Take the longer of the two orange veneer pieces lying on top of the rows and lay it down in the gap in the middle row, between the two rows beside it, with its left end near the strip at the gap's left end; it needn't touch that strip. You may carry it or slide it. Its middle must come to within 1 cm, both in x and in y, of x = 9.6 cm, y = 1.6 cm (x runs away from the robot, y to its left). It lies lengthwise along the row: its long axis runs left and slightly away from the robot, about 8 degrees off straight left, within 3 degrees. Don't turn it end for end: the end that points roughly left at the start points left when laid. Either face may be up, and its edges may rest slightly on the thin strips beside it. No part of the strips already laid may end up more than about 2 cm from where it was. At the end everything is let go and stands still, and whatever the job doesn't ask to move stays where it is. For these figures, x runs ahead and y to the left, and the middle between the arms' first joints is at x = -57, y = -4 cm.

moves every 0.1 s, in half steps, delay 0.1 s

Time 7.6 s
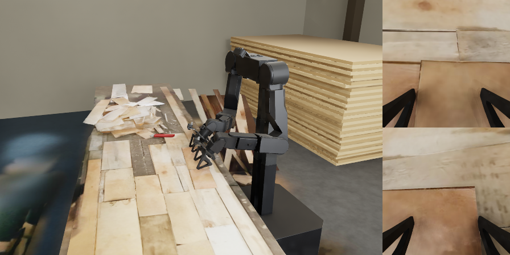C520 R499697697436575484487510599082e549675770 L506697647433575496485492599076e615675659

R503500497 L497498514
R503500497 L495496520
R503500497 L496496518
L496496518
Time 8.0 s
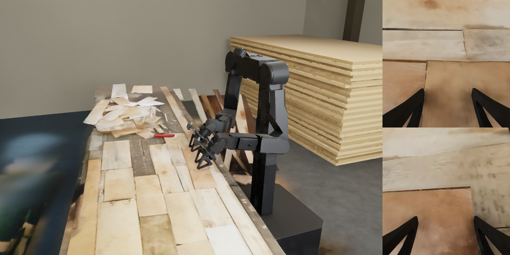C520 R499697697436575484487510599077e549675771 L507697646434575495485493599063e615675658

L494496517
R503494499 L494492517
R503490499 L494486517
R501478496 L494474517
R500464494 L493462514
R497450490 L490448511502502507500
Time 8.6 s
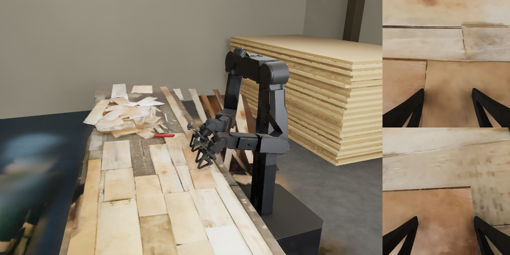C520 R500697698438577486488508599077e549675771 L508697647436577496485493599063e615675658

R493438489494498506500 L484436509501502509500
R490448486494498506500 L483444507500500511500
R491464484492498506500 L480456503500500513500
R495474485494496504500 L483468505500500511500
